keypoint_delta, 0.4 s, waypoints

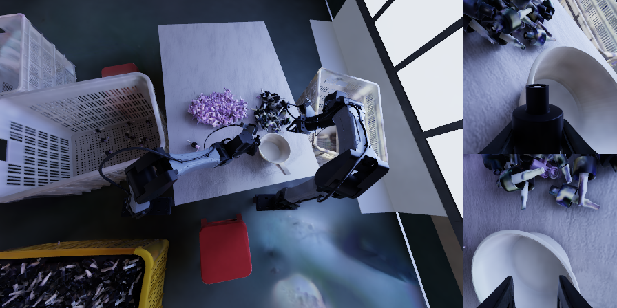R 345 592 312, -39 90 18, 92 38 9, 32. L 182 640 259, 72 52 46, 69 -53 -50, 29. Camera 745, 9 95 29, 100 -9 0

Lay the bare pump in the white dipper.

R413493505463470442442486448 L500500500480515514520485486
